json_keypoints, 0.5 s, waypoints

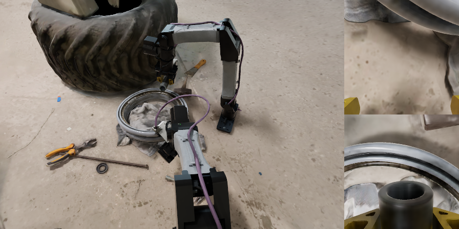R 325 -279 145, 3 1 -100, -99 -13 -3, 34. L 160 25 104, 26 -28 -92, -38 -91 17, 72. Camera 8 420 799, 25 -60 -76, -92 -38 0
{"right": {"points": [321.0, -279.7, 265.2, 351.4, -275.3, 146.1, 298.0, -282.2, 144.4]}, "left": {"points": [129.4, 59.0, 214.4, 142.6, -17.0, 111.6, 177.6, 66.8, 95.5]}}

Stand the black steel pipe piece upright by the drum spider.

{"right": {"points": [321.0, -279.7, 265.2, 334.6, -277.5, 145.6, 314.8, -280.1, 145.0]}, "left": {"points": [173.4, 21.7, 235.2, 184.6, -83.9, 162.5, 249.6, -20.9, 140.7]}}
